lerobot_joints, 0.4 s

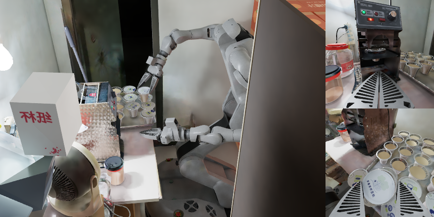R joints -114 -65 38 -129 52 -48 28, 437 -277 182, 52 45 -73, 64 -77 -2, 93. L joints 108 31 10 -121 -18 -4 5, 479 134 154, 93 -33 -17, -33 -94 0, 0. Camera 521 1568 1298, -9 -82 -56, -99 11 0
{"right_j1.pos": -113.7, "right_j2.pos": -65.1, "right_j3.pos": 38.2, "right_j4.pos": -129.2, "right_j5.pos": 52.1, "right_j6.pos": -48.5, "right_j7.pos": 27.7, "right_grip.pos": 77, "left_j1.pos": 108.1, "left_j2.pos": 31.4, "left_j3.pos": 10.3, "left_j4.pos": -121.2, "left_j5.pos": -18.3, "left_j6.pos": -4.0, "left_j7.pos": 4.8, "left_grip.pos": 0}

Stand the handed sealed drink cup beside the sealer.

{"right_j1.pos": -88.8, "right_j2.pos": -68.7, "right_j3.pos": 12.3, "right_j4.pos": -138.3, "right_j5.pos": 67.0, "right_j6.pos": -55.9, "right_j7.pos": 5.5, "right_grip.pos": 74, "left_j1.pos": 116.4, "left_j2.pos": 32.5, "left_j3.pos": 8.2, "left_j4.pos": -119.3, "left_j5.pos": -16.4, "left_j6.pos": -14.1, "left_j7.pos": -0.6, "left_grip.pos": 34}
